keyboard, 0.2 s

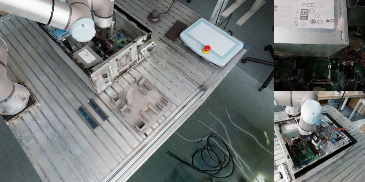R -176 686 562, -19 97 -17, -69 -1 73, 72. Camera 763, 0 89 46, 100 0 0

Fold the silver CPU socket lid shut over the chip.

> a3 r3 s4 x40
